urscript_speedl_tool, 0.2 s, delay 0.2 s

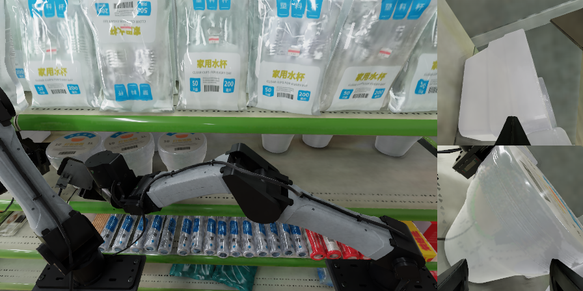R -350 421 486, -73 17 66, 37 -72 59, 62. L -494 412 595, 39 6 92, 31 -95 -6, 0. Camera 512, 0 57 82, 100 0 0

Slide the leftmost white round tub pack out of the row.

speedl(in_tool([0.002, -0.005, -0.002, 0.00, 0.00, -0.02]), a=5) # right
rq_move(93) # right
speedl(in_tool([-0.012, -0.008, 0.000, 0.02, 0.04, 0.00]), a=5) # left
rq_move(255) # left
